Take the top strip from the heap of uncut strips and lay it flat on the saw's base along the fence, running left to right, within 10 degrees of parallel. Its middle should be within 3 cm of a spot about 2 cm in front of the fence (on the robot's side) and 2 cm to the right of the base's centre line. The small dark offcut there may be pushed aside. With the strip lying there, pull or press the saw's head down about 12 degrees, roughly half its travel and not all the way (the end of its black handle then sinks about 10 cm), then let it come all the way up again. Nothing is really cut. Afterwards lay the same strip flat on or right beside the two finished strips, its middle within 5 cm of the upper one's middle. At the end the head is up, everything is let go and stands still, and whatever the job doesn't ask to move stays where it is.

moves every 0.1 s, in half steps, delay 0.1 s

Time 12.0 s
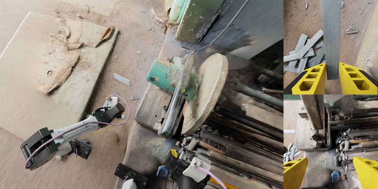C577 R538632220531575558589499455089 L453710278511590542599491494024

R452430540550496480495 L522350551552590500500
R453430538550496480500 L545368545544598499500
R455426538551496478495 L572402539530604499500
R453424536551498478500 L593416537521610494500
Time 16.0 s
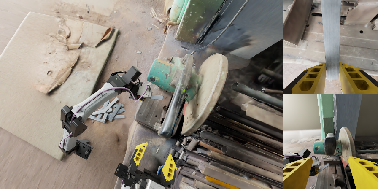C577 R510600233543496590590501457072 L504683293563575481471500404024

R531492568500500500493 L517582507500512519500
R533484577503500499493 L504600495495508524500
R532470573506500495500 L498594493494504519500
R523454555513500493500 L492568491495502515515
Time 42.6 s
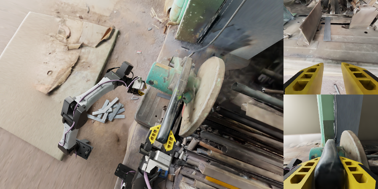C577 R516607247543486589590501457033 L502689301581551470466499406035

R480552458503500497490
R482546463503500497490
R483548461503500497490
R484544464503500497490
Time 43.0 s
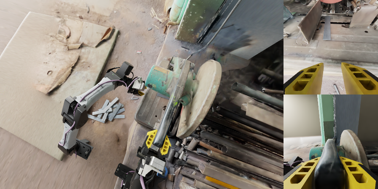C577 R514614243542481589590502457033 L502690301581551470466499406035

R485538466
R486534471501500498490
R486530471
R486530471501500498490
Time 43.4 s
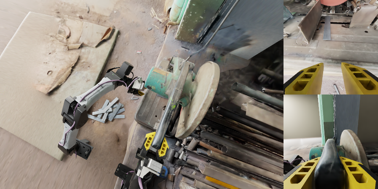C577 R513618241542478588590502457033 L502690301581551470466499406035

R486532471
R488532471501500498490
R489524474
R489518476
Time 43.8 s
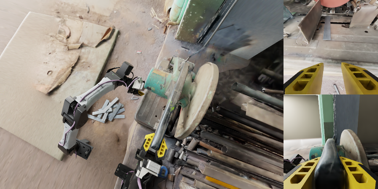C577 R513620240542476588590502457033 L502690301581551470466499406035

R489514480
R489514480
R490514478
R490514478
R490514478
R489514480
R489514480
R490514478
R492514479
R490514478
R489514480
R493502487496500501490
R498488493493500502490
R504466508488500505490
R509446518484502505490
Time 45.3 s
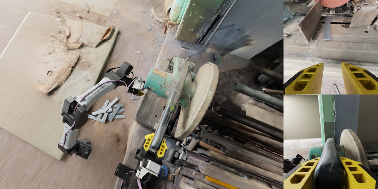C577 R513619241542477588590502457033 L502690301581551470466499406035

R513436525481502507490
R514436529479500508490
R512444529479500508490
R511452526478500510490
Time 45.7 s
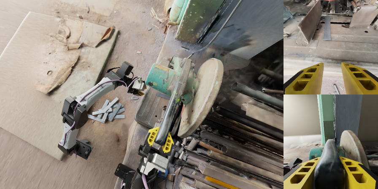C577 R516607247542485589590502457033 L502690301581551470466499406035

R507468517481500509490
R505480512481500507490
R501492504486500506490
R499500502486500504490
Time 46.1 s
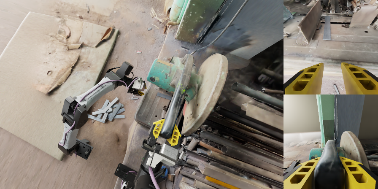C577 R518599252543493590590502457033 L502690301581551470466499406035

R499500502491500503490
R499500502493500502490
hold
hold
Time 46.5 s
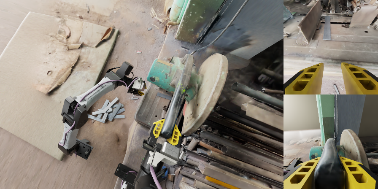C577 R518599252543497590590502457033 L502690301581551470466499406035

hold
hold
hold
hold
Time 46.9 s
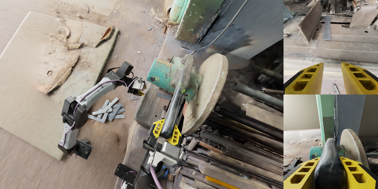C577 R518599252543497590590502457033 L502690301581551470466499406035

R499500502499500497530 L508498496
R499500502501500498530 L517498493500498500500
R492500485501500498526 L541500483500494500500
R488498465 L560500477500490500500
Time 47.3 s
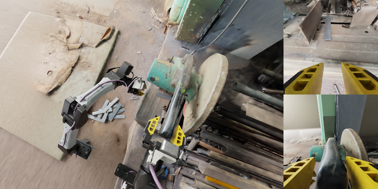C577 R518599253542499591591501458061 L503689302581551471467499406035

R472498428 L578504465500490500500
R457502401 L581506462497488501500
R461512408 L562506477497488501500
R474522429494502505500 L542510492497486501500
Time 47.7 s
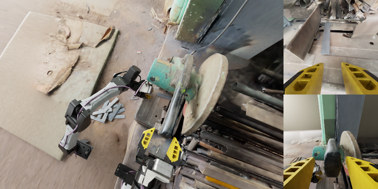C577 R512595242542494591591500458061 L514688295582550472468500405035

R491532468492502506500 L522514503497488503500
R505542497487502508500 L510514509499490504500
R506534502492502506500 L505516506499494504500
R506526502494502505500 L504512501
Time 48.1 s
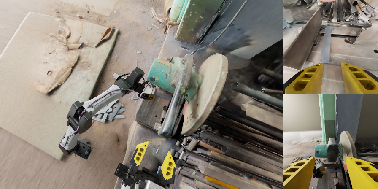C577 R509595235542494591591500458061 L518688295583550475471499404035

R508522500 L504510501
R508520500 L504508501
R506518500 L504508501
R503510499 L502508501
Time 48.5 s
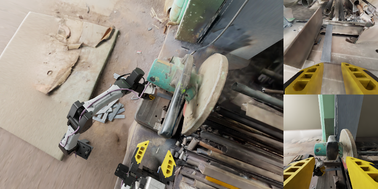C577 R509597235542496591591500458061 L518689295583551476473499404035

L501506498
R499496497
hold
hold
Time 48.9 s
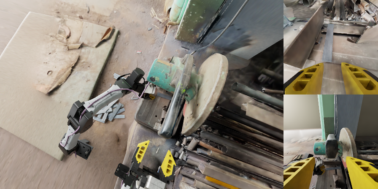C577 R510598235542497590591500457061 L518690296583551477473499404035

L499504497
hold
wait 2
L505498497500506500500
L512496495500510500500
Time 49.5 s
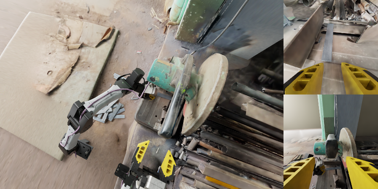C577 R510598235542497590591501458061 L518690296583551477473499404035

L528496496500514500500
L539492495501516498500
L539490489499514497500
L530492484496510499500
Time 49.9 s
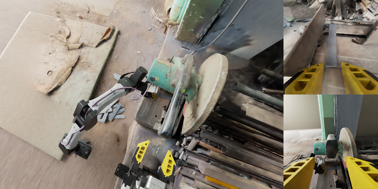C577 R510598235542497590591501458061 L523691297582552475470500404035

L516498488496508499500
L507502492499506497500
L502506492
L502510492
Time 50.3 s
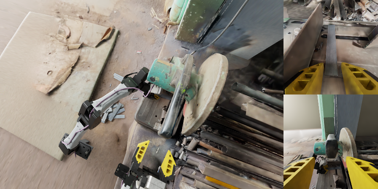C577 R510598235542497590591501458061 L526692296581552472468499405034

L502514494
L502520494
L499520496
L499520496
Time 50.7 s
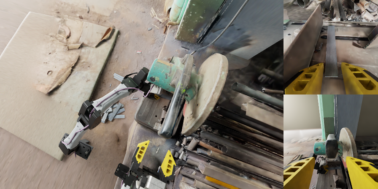C577 R510598235542497590591501458061 L526692296582550472467500406034

L499520497
L497520497
L497520497
L497520497
L497520497
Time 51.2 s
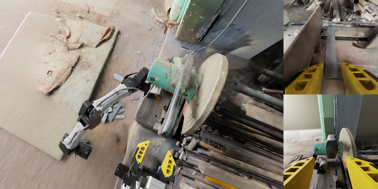C577 R510598235542497590591501458061 L526692296582550471467500406034

L497520497497500503482
L497520497497500503482
L496520499498498506490
L496518501498498506493
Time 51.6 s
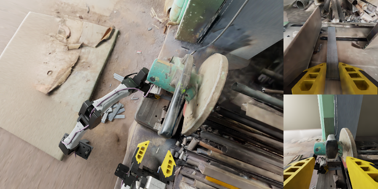C577 R510598235542497590591501458061 L527692295582548470466500406024

L496518501498498506493
L496518501498498506493
L496510499498498506490
L496502499
L496504499
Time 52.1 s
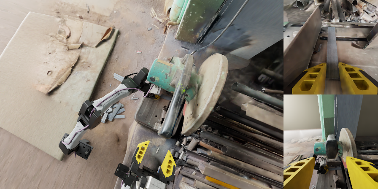C577 R510598235542497590591501458061 L527692295582548470466500406024

L496504501
L497502501
L497502501
L497502501
L496504499
hold
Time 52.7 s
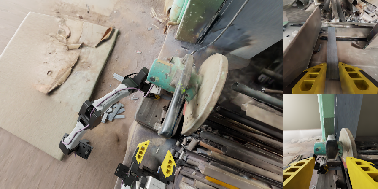C577 R510598235542497590591501458061 L527692295582549470466500406024

L495468503504498499505
L492436504508498496500
L482428503506504487500
L473420500507508479500
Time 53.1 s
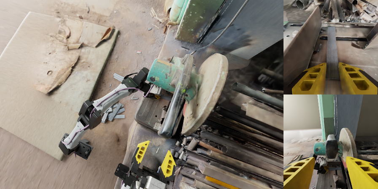C577 R510598235542497590591501458061 L527692295582549470466500406024

L440424504504510480500
L410428514502510482500
L383430520498510487500
L366432521495510490500
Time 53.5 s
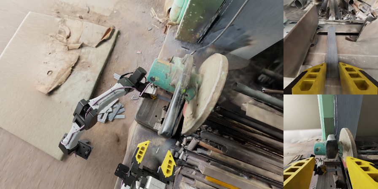C577 R510598235542497590591501458061 L518692296581548468464500407024

L358416533497506491500
L354400545500504487500
L363380577515494479500
L374360603530486472500
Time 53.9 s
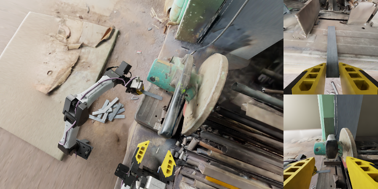C577 R510598235542497590591501458061 L496692303580550466465493407024

L375358606534478473500
L374356595536472473500
L375354593539464475500
L377358598542458473500
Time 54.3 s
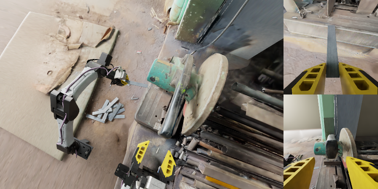C577 R510598235542497590591501458061 L471690319583553481481494402024

L384368617551448472500
L385378628553440470500
L405406611553436470500
L424420598554434469500
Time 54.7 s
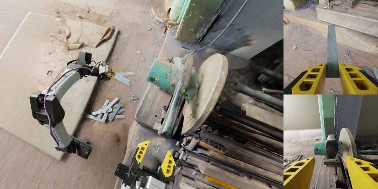C577 R510598235542497590591501458061 L449691332584553510511502401024

L461468565545438470500
L487500550539442470500
L507510531536454471500
L522516524536462473500
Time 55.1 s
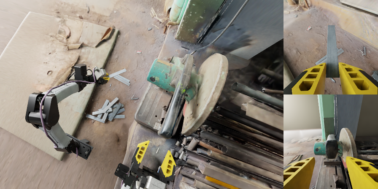C577 R510598235542497590591501458061 L438709333575554538544501410024

L529518522533476475500
L528512525534486477500
L524500539534494479500
L520496542533500481500
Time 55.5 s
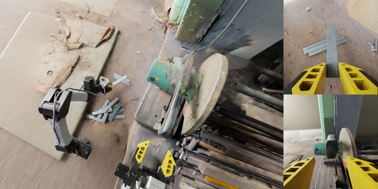C577 R510598235542497590591501458062 L439733327569556545557495418024

L521480540529502482500
L522466543526504483500
L523438547526504483500
L520434544524504484500
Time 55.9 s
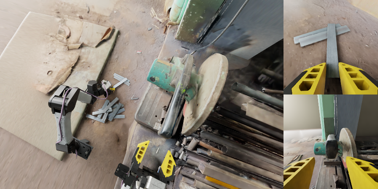C577 R510598235542497590591501458062 L439744326569556546558495419024

L517430539523504486500
L517430539523504486500
L517430539523504486500
L519430539523504486500
L520430538523506486500
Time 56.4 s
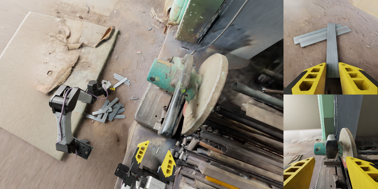C577 R510598235542497590591501458062 L439744326569555547559495419024

L518434535523506486500
L516440528520506489500
L513450519518506491500
L510460514513504493500
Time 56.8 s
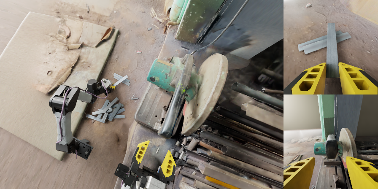C577 R510598235542497590591501458062 L440741329571551548558496419024

L505474510509502497500
L501490503
hold
L497506497
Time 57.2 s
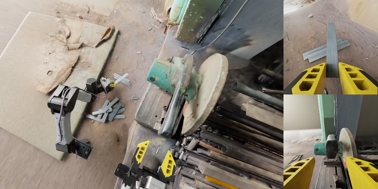C577 R510598235542497590591501458062 L442735331574545550557500418024

L497506497
L499506497
L499506497
L497506497
L497506497
L499506497
L499506497
L497506497
L494524498493496510490
L491544501488492517490
L494550505491492516504
L501546511496494513500
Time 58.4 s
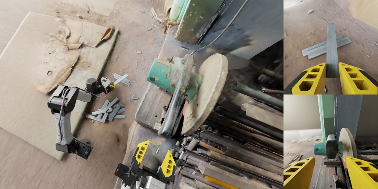C577 R510598235542497590591501458062 L441738331571550550558499419024

L501552504495496509500
L497566495491498508500
L493564487489498507500
L493550487492498506500
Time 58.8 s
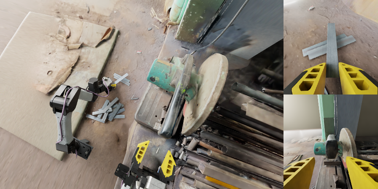C577 R510598235542497590591501458062 L442741332569552551560500420024

L496534492496500505521
L497528495497500503521
L497528495497500503513
L497528495
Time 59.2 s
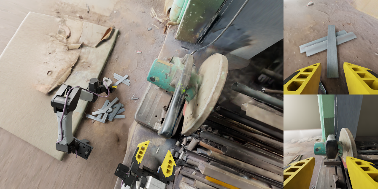C577 R510598235542497590591501458062 L441742332568553550560499420043

L498528493
L497526491
L499482504502500501500
L503438518509500499500
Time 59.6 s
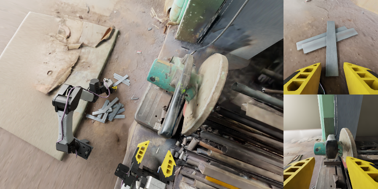C577 R510598235542497590591501458062 L441745331568554550560499420043

L495402511509500499500
L487372502509498499500
L485378495506500500500
L483406493
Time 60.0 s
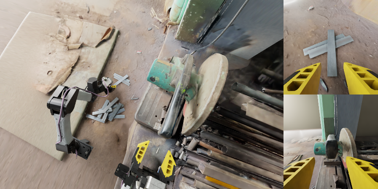C577 R510598235542497590591501458062 L441734331568552551559502419043

L482472484493498502500
L480522471483498501500
L483530474485498502500
L487520481487500500500
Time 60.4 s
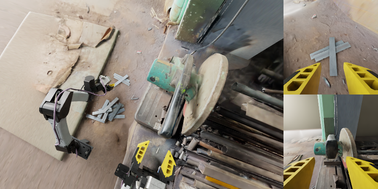C577 R510598235542497590591501458062 L440728331568552552559503419043

L488516484490500499500
L490514486492500500500
L490512486492500500500
L492512487492500500500
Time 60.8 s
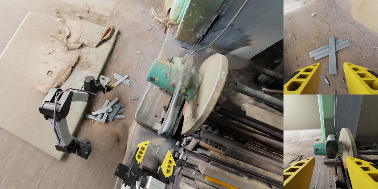C577 R510598235542497590591501458062 L440729331567553551559502420043

L493510487494500500500
L497506491
L500502494
hold
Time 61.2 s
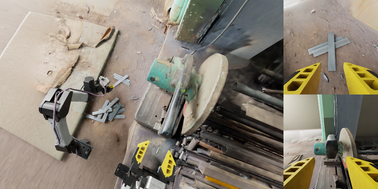C577 R510598235542497590591501458062 L438730329567555550560500420043

hold
hold
hold
hold
